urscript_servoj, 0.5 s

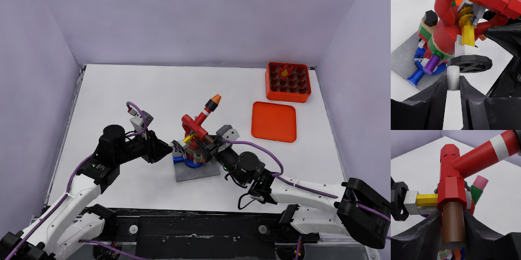R joints 56 68 25 44 16 1, 243 -13 217, 75 66 1, 66 -75 -1, 23. L joints -24 49 32 -3 31 -20, 222 100 204, 53 -79 -31, -63 -61 48, 14. Camera -166 15 965, 51 0 -86, 0 -100 0
servoj([0.9822, 1.1921, 0.4277, 0.7649, 0.2753, 0.0191]) # right
rq_move(187) # right
servoj([-0.4186, 0.8635, 0.5540, -0.0490, 0.5369, -0.3494]) # left
rq_move(213) # left

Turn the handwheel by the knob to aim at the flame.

rq_move(255) # right
servoj([-0.4114, 0.8697, 0.5427, -0.0544, 0.5293, -0.3616]) # left
rq_move(255) # left
